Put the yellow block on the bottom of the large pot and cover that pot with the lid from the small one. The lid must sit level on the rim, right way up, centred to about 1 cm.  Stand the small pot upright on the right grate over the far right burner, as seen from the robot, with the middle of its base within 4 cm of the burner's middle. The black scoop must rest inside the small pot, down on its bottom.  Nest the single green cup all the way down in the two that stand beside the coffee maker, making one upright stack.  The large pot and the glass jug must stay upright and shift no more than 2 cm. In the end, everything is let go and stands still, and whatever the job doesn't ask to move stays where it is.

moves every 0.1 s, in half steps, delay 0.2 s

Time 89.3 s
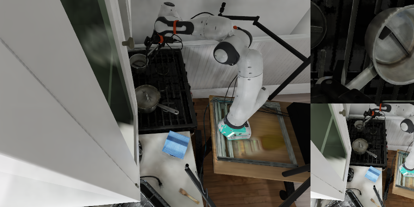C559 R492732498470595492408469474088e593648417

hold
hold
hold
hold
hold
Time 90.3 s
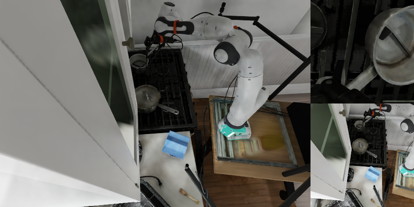C559 R492732498470595492408469475088e593648417

hold
hold
hold
hold
hold
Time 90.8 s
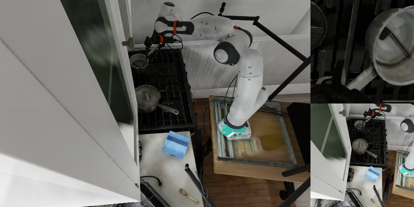C559 R492732498470595492408469474088e593648417

done
